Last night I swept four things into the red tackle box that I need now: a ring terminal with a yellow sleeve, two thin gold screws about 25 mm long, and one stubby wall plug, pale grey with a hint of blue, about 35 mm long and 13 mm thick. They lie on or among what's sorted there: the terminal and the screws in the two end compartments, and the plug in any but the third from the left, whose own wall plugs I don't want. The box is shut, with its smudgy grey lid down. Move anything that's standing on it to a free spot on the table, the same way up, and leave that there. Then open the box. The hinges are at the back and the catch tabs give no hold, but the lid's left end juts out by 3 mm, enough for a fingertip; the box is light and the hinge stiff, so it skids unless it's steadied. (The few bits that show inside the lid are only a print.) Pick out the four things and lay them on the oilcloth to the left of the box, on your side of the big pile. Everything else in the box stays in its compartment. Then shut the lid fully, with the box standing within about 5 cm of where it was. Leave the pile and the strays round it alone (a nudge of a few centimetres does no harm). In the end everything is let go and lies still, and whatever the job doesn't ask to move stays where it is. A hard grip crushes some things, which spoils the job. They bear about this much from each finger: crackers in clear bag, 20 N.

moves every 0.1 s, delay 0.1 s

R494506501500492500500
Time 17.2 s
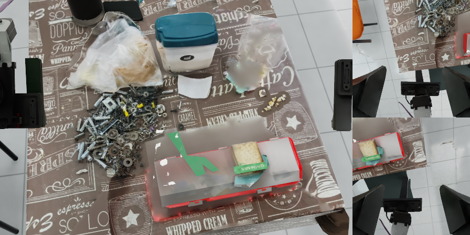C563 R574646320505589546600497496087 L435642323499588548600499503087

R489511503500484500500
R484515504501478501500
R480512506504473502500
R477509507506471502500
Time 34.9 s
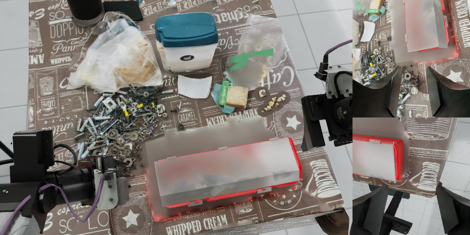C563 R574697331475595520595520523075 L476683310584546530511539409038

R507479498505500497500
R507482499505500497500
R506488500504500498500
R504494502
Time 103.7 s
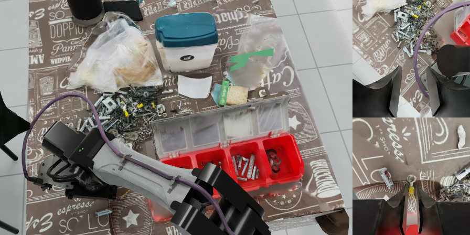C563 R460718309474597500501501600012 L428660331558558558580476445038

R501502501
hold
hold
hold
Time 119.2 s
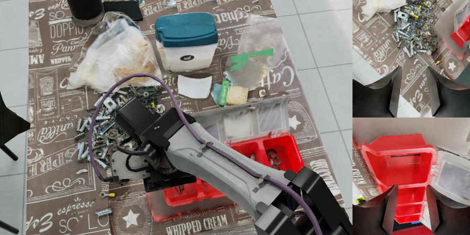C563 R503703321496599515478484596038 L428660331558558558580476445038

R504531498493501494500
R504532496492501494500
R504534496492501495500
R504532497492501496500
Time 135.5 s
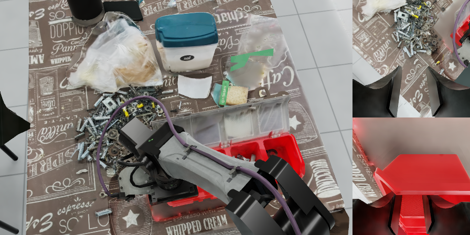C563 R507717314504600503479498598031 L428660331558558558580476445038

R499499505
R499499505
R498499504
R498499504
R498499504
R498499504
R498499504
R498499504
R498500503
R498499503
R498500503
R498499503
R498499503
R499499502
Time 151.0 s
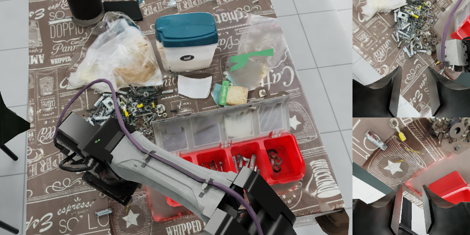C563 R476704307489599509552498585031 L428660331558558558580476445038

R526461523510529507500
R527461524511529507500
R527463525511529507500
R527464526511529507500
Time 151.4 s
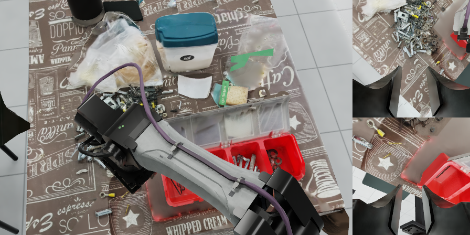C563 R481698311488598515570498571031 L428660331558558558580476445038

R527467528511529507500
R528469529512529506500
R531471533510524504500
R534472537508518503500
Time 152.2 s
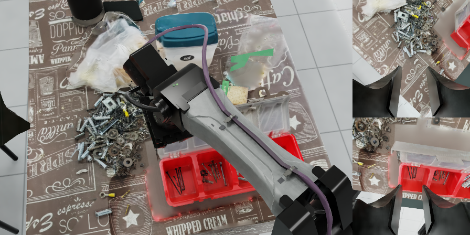C563 R496686329489595530594501533031 L428660331558558558580476445038

R535490530499503496500
R531496524498502496500
R530499523497501496500
R529499522496500496500
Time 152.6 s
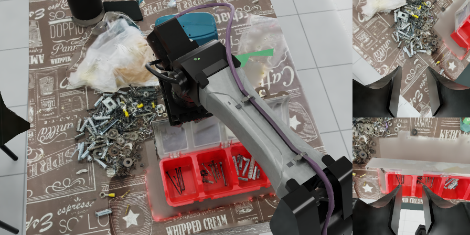C563 R503683339491594532596500527031 L428660331558558558580476445038

R532497528496501497500
R529497522497501497500
R531501520495501497500
R530504519494501496500
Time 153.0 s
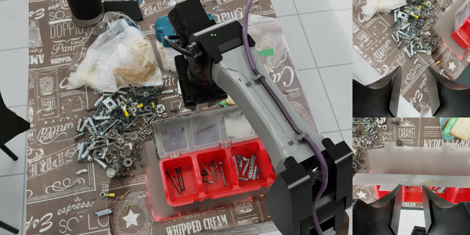C563 R510683348494595530597499523031 L428660331558558558580476445038

R532506525493501497500
R529521516489501496500
R524534503485499495500
R516543492481497494500
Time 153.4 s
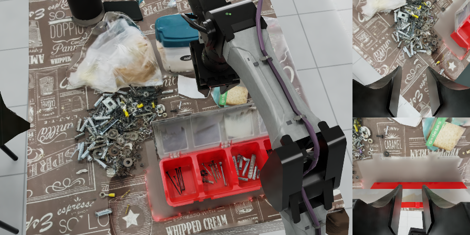C563 R519687357496597525598499518031 L428660331558558558580476445038

R509530491486496496500
R508525486486497496500
R509521479485497496500
R511504472487498497500
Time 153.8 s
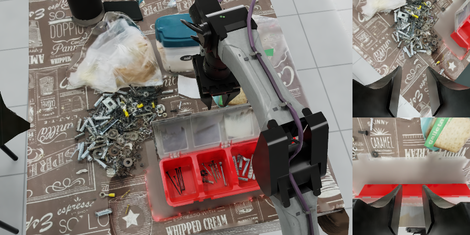C563 R520698356499599512598498519031 L428660331558558558580476445038

R512491467489498497500
R513479463497498498500
R513467462505498500500
R514459460509498502500
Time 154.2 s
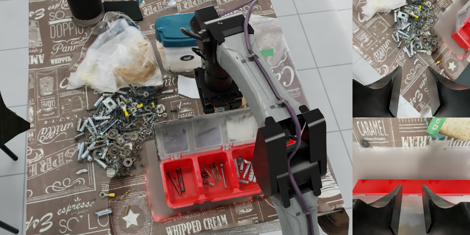C563 R523702347503600500598498520031 L428660331558558558580476445038

R510459466511498503500
R508475468509498502500
R508492465505499500500
R508506465503499500500
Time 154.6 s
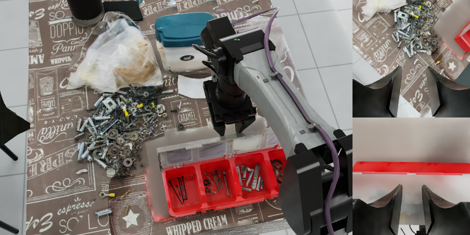C563 R526694335500600505598498521031 L428660331558558558580476445038

R507510469504500500500
R505503481506500501500
R503503489506500501500
R502504495507500501500
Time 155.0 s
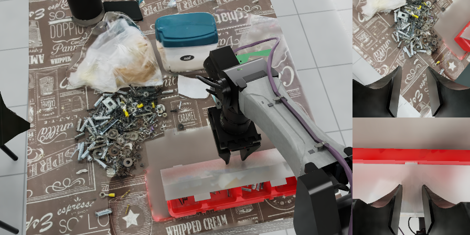C563 R529700324502600502598498521031 L428660331558558558580476445038

R502506495506500501500
R502504494506500501500
R502501497506500501500
R501499500506500501500
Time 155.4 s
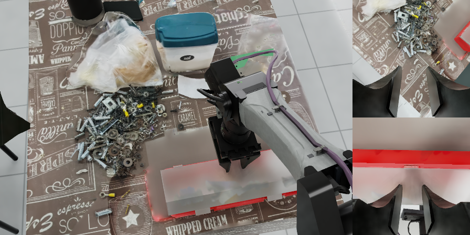C563 R529705321501600503598498522031 L428660331558558558580476445038

R501497502506500501500
R501498501506500501500
R501499499505500500500
R502500498504500500500
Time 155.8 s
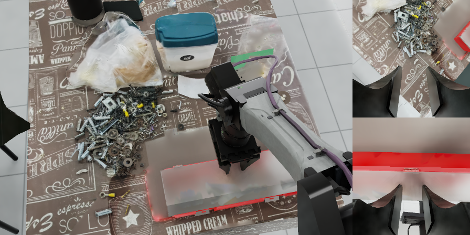C563 R529707321501600504598498522031 L428660331558558558580476445038

R502501498503500500500
R502501498503500499500
R502501498
R502501498
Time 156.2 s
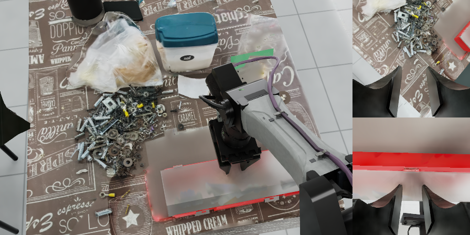C563 R529706321500600506598499522030 L428660331558558558580476445038

R501501498
R501501498
R501501498
R501501498
R501501498
R503480497
R505459496
R511448494510500502500
R518441491517500503500
R528442483521500503500
R535448481522500503500
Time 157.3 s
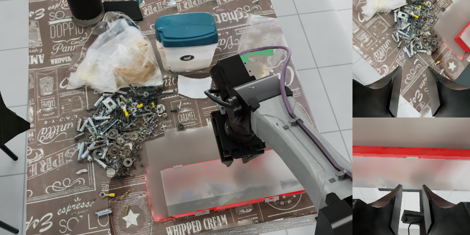C563 R529695321496598517598501521030 L428660331558558558580476445038

R539455484522500501500
R539458486523500501500
R527470493518499499500
R517482498512498498500
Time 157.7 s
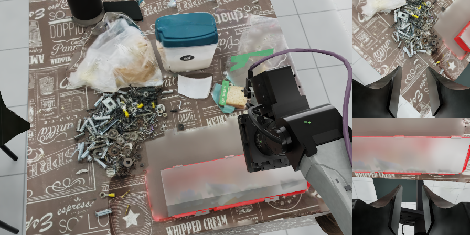C563 R538682316491594534598502519030 L428660331558558558580476445038

R508493503507498497500
R507498504504499497500
R507498504504499497500
R507498504504499498500
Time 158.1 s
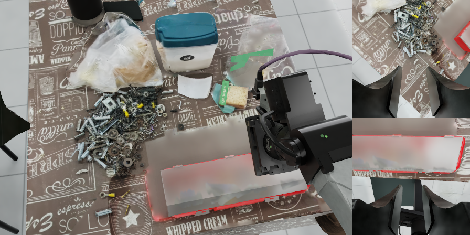C563 R540678315490591541598501520030 L428660331558558558580476445038

R507498504504500498500
R506497503504501498500
R504495503504501499500
R502495502503500499500
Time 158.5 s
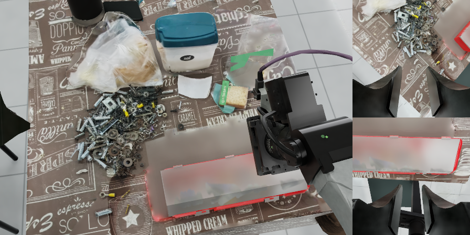C563 R541679315492590542598499521030 L428660331558558558580476445038

R501496501
hold
hold
hold
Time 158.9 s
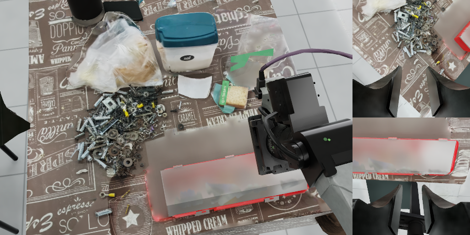C563 R542678316492590544598498521030 L428660331558558558580476445038

hold
hold
hold
hold
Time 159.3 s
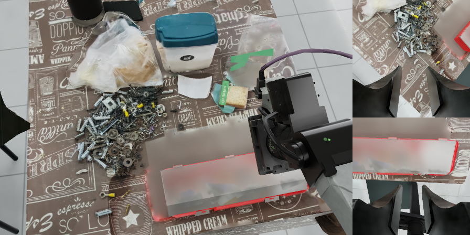C563 R542678316492590544598498521030 L428660331558558558580476445038

hold
hold
hold
hold
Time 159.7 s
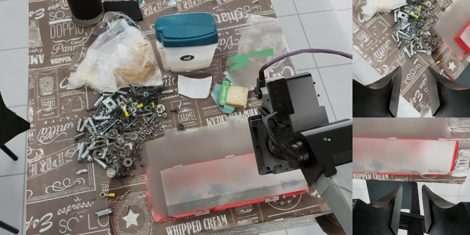C563 R542678316492590544598498521030 L428660331558558558580476445038

hold
hold
hold
hold
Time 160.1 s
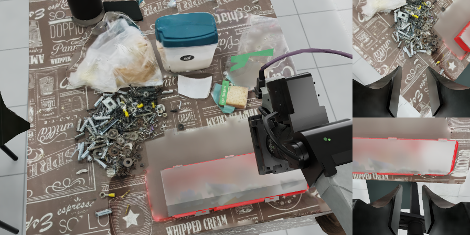C563 R542678316492590544598498521030 L428660331558558558580476445038

done
